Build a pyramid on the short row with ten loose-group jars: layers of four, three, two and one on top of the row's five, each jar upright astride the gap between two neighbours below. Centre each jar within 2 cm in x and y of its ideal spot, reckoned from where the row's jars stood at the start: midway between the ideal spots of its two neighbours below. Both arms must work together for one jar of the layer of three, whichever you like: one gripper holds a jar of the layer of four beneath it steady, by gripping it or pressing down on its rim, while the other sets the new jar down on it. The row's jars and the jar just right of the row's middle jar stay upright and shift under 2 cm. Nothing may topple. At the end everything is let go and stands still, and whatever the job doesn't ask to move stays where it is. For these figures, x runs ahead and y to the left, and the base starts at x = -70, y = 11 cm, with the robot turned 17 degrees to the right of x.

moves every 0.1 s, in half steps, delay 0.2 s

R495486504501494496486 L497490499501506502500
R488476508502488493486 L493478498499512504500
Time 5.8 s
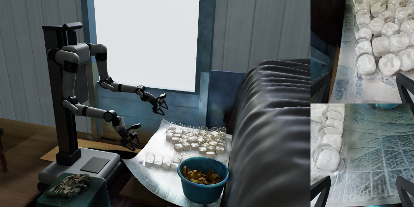C520 R474706622565568467474479406089e366649665 L520699751575565487469518407089e405648779

R471468520503480489492 L483466493501522508500
R455472531505474488500 L475464487501528510500
R441480538505472488500 L465466484501530510500
R435484541505470488500 L461468483503530510500
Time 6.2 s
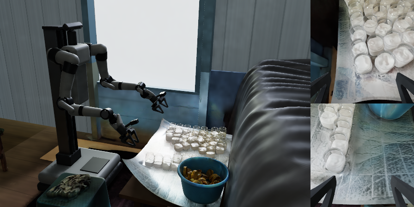C520 R472699625573563475483482403074e358649663 L518694750571567479458516411089e405647784

R453494532504478492500 L469480489502522508500
R451496532506478492500 L465488490503522510500
R449486544508472487500 L457482482504528513500
R456490533505478490500 L468482485503522510500
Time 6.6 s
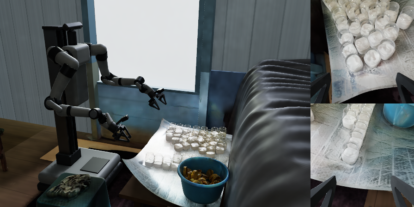C520 R462695632581557490499485401074e342648660 L513687746563571467442514420089e405643793

R451502538508478493500 L469482487504522507500
R447490546509472489500 L460474479505528509500
R456492533506478492500 L469478482504522507500
R453500538509478495500 L473478488506522506500
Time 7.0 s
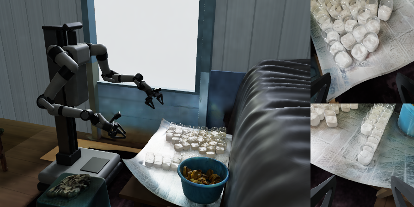C520 R454691639587549507515489402074e331646660 L505685742551576458428511432089e406639800

R448490548512472490500 L458478480507528508500
R458492532506478492500 L468478485504522505500
R453498538509478495500 L471478488506522506500
R446490547513470489500 L458478480507528508500
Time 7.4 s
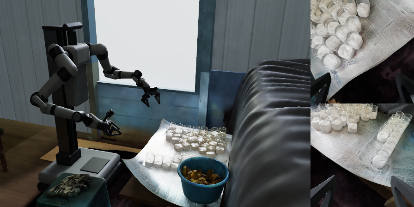C520 R445689645587543524530492405074e322643660 L498681738539579453417509446089e408633806

R458494532508478493500 L469478482506522505500
R455502535510480497500 L472478486506522505500
R444494543513472494500 L457478478509530508500
R457498530509478495500 L470478484506522505500
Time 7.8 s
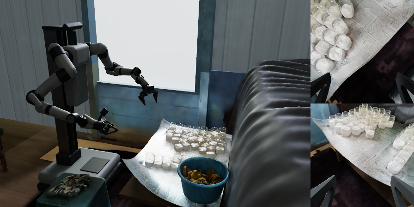C520 R438687653584535541545496411074e316641661 L491677734528582450409506460089e411627810

R464504524508484498500 L477472486507522502500
R466496525509482495500 L465476482509528503500
R474498519505488496500 L473478481506522500500
R485504507 L481480487506518498500
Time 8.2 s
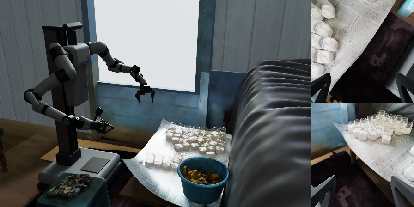C520 R430686659578528555558499418074e313639661 L482675730514586451403502477089e414620812

R494502502 L476486489507518502500
L474482483505518503500
L486482488504514499500
L489488493504510499500e513472502
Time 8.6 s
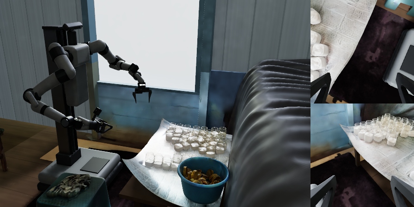C520 R428686661577527558560500420074e312638661 L477672727505588453400501490089e417615813

R496500501 L490490495502510499500e511474503
L494488495502508499500
L496492499504506501500
L491494497504508501500
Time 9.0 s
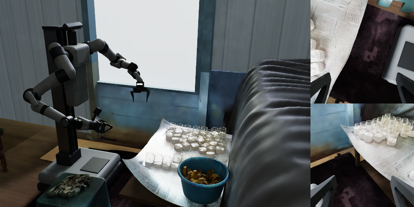C520 R428686661577527558560500420074e312638661 L473670724501589454400501498089e419611813

L491494497504508501500
L493494498502506499500
L500494500
Le504488501
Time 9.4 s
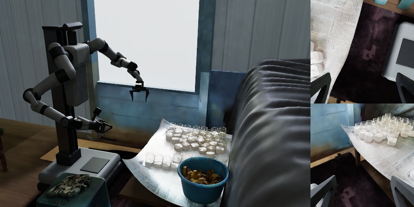C520 R427686661577527558561500420074e312638661 L471669723498589455400500503089e421609812

Le504490499
L504496501
hold
hold
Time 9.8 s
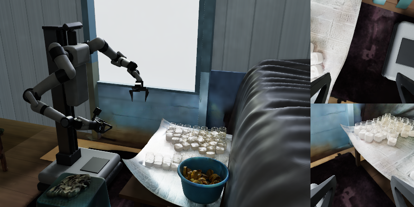C520 R427686661577527558561500420074e312638661 L471668723498590456400500505089e421608812

B505499500
B510498500
B514496501
B518495501
B519494501
B519494500
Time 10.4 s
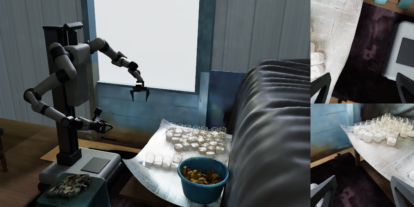C520 R429686660577527558561500420074e313638660 L473669723498590456400500504089e423608812

B519494501
B519494501
B519494501
B519494501
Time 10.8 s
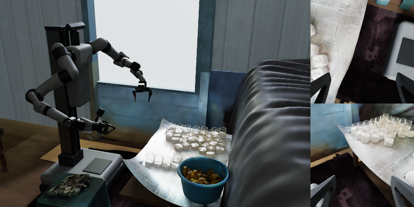C520 R433686657577527558561500420074e318638658 L477668720498590456400500504089e427608809

B519494501
B519494501
B519495501
B518495501
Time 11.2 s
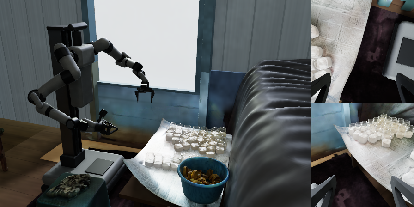C520 R438686654577527558561500421074e322638655 L481668717498590456400500504089e431608806

B518495501
B518494501
B519494501
B519494501
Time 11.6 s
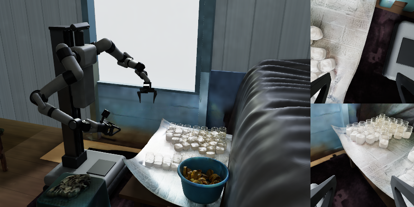C520 R442686652576527559561500421074e326638652 L486668715498590456400500504089e435608804

B519494501
B519494501
B519494501
B519494501
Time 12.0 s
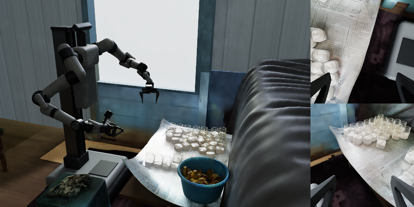C520 R446686649576527559561500421074e331638649 L490668712498590456400500504089e439608801

B519494501
B519494502
B519494502
B519494501
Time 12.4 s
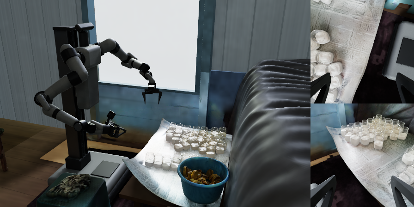C520 R451686647576527559561500421074e335638646 L494668710498590456400500504089e443608798

B519494501
B519495501
B519495501
B519495501
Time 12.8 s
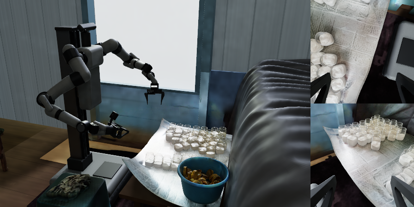C520 R455686644576527559561500421074e340638643 L499668707499590456400500503089e448608796

B518494501
B518494501
B518494501
B519494501
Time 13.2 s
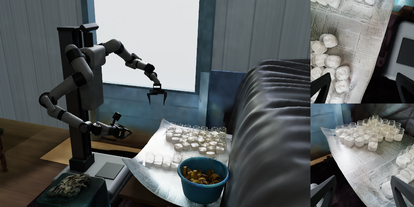C520 R460686642576527559562500421074e344638641 L503668705499590456400500503089e452608793

B519494501
B519494501
B519494501
B519494502
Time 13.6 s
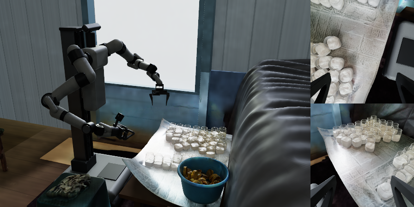C520 R464686639576527559562500421074e348638638 L507668702499590456400500503089e456608791

B519494502
B519494501
B519494501
B519494501
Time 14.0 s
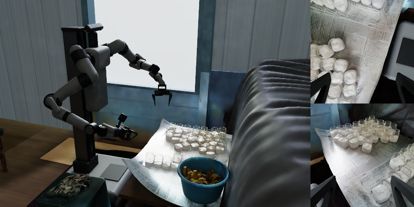C520 R469686637576527560562500421074e353638635 L511668700499590456400500503089e460608788

B519494501
B519495501
B519495501
B519495501
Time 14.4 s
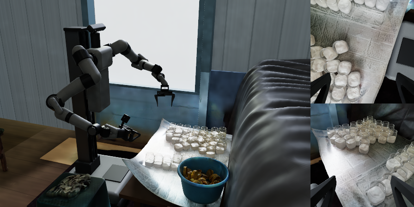C520 R473686634576527560562500422074e357638632 L516668697499590456400500503089e464608786

B518494501
B518494501
B518494501
B519494502
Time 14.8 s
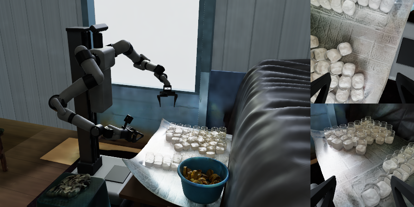C520 R478686632575527560562500422074e362638630 L520668695499590456400500502089e468608783

B519494501
B519494501
B519494501
B519494501
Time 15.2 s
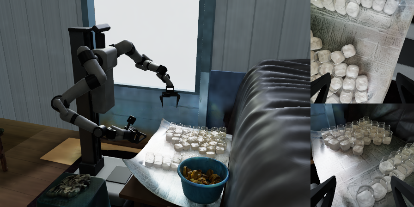C520 R482686629575527560562500422074e366638627 L524668693499590456400500502089e472608781

B519494501
B519494501
B519494501
B519494501
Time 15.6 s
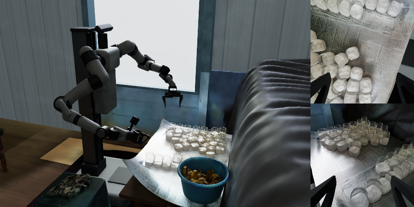C520 R486686627575527560563500422074e371638624 L529668690499590456400500502089e477608778

B519494501
B519494502
B519494502
B519495501
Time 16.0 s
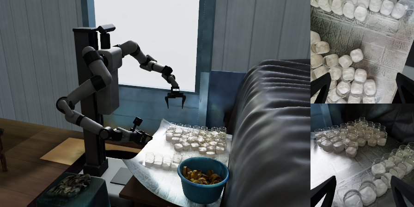C520 R491686624575527560563500422074e375638621 L533668688499590456400500502089e481608775

B519495501
B518495501
B518494501
B518494501
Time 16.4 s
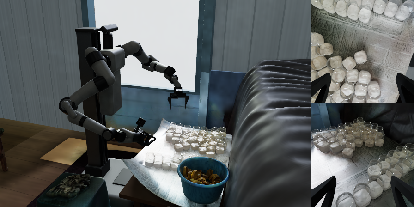C520 R496686622575527561563500422074e380638619 L538668685499590456400500501089e485608773

B519494501
B519494501
B519494501
B519494501
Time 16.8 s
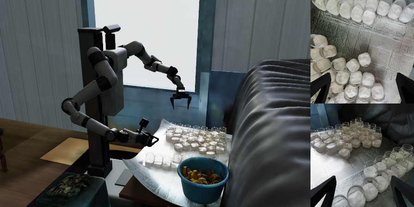C520 R500686619575527561563500422074e384638616 L542668683499590456400500501089e489608771

B519494501
B519494501
B519494501
B519494502
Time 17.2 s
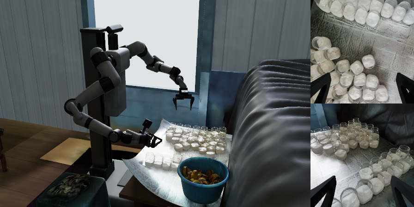C520 R504686617575527561563500423074e389638613 L546668681500590456400500501089e493608768

B519494502
B519494501
B519494501
B519494501
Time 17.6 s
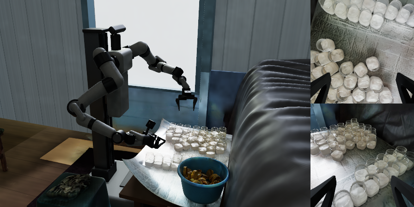C520 R509686614574527561563500423074e393638610 L551668678500590456400500501089e497608766

B518494501
B518494501
B518494501
B519495501
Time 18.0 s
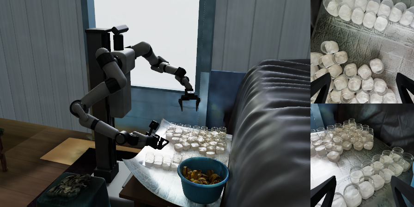C520 R513686612574527561564500423074e398638608 L555668676500590456400500501089e502608763

B519495501
B519495501
B519494501
B519494501
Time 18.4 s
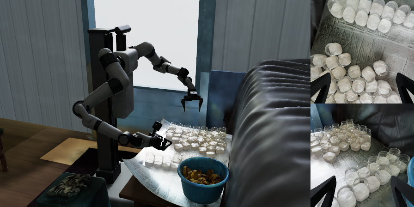C520 R518686609574527561564500423074e402638605 L559668674500590456400500500089e506608761

B519494501
B519494501
B519494501
B519494502
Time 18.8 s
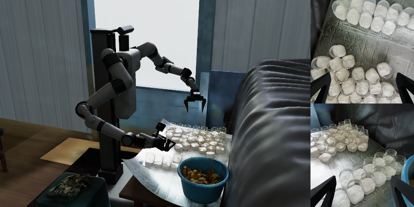C520 R522686607574527562564500423074e407638602 L564668671500590456400500500089e510608758

B519494502
B519494501
B514495501
B509497500
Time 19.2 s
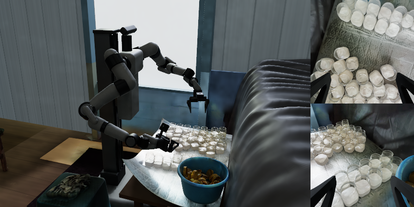C520 R527686605574527562564500423074e411638600 L568668669500590456400500500089e514608756

hold
hold
hold
hold
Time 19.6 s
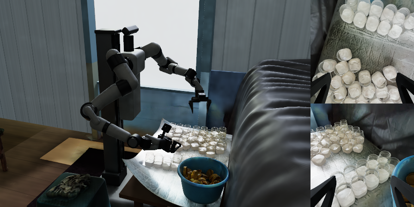C520 R529686603574527562564500423074e414638598 L570668668500590456400500500089e516608754

L508518498502498499474
L515536496502496499474
L522554490501494502486
L525560485498494501500
L517550487
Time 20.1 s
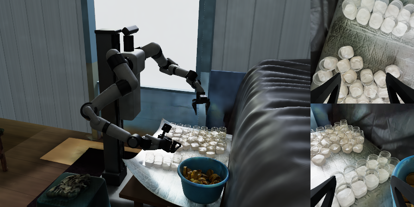C520 R529686603574527562564500423074e414638598 L574673669502590457400501497061e517610753

L513552486501496502500
L521560486501494502500
L525566485501492502500
L520568482498494501500
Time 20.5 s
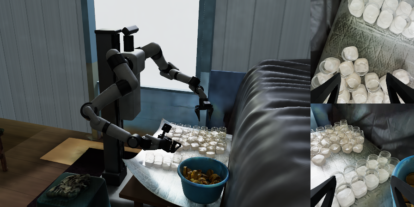C520 R530686603574527562564500423074e414638598 L579683668504591458400501493062e518616747

L520568480498494501500
L519568485501494502500
L519564485501494502500
L518556483498494501500
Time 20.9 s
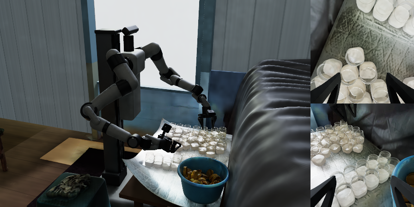C520 R530686603574527562564500423074e414638598 L585697666506591459401500487062e519623739

L514548484
L511540487498496501500
L506526490
L504522491
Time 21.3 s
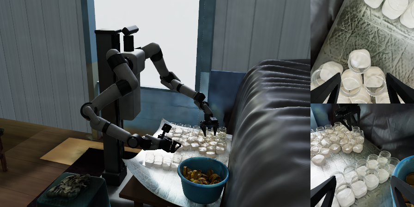C520 R530686603574527562564500423074e414638598 L589708665507591460401500484062e520627732

L502522493500498500500
L500522494
L500518492
L502516493500498500500
